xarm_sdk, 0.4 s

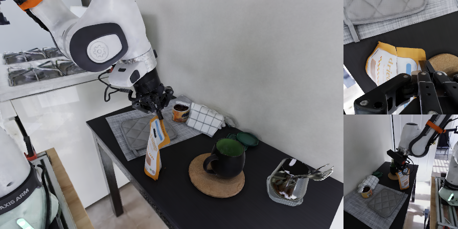R 402 -10 186, 31 -3 -95, 86 -42 29, 4. Camera 101 -424 508, 55 65 -53, 77 -64 1
arm.set_servo_cartesian([401.9, -10.2, 186.0, 162.9, -6.0, 65.6])
arm.set_gripper_position(36)

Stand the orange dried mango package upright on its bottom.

arm.set_servo_cartesian([402.0, -11.6, 187.3, 162.7, -6.0, 65.3])
arm.set_gripper_position(5)
